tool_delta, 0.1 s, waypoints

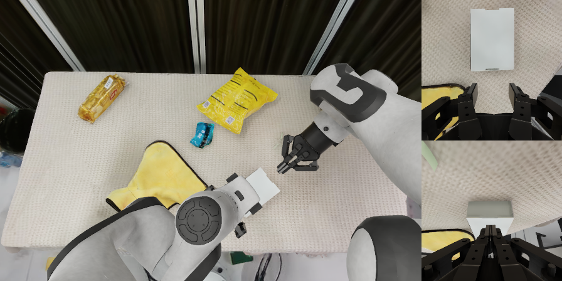R 210 761 218, -57 70 -43, 60 0 -80, 1. L 52 739 99, 21 96 18, 60 2 -80, 45. Camera 849, 0 93 37, 100 0 0

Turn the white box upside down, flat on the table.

R509497521500500500499 L489499550499500499501
